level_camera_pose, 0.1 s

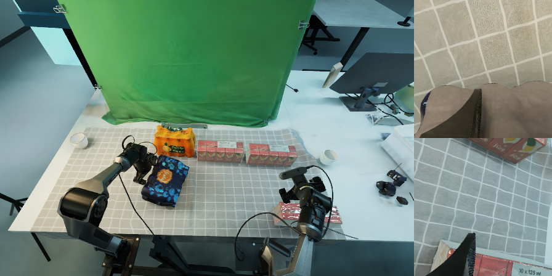R 379 685 302, 28 80 53, 89 -42 18, 99. L -259 804 416, -2 100 9, 29 -8 95, 91. Camera 890, 2 78 62, 100 -3 0
R595671325528580553589458518099 L435701354498600509529492595091

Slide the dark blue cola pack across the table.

R595671325528580554589457518099 L439705348499600501531499595090
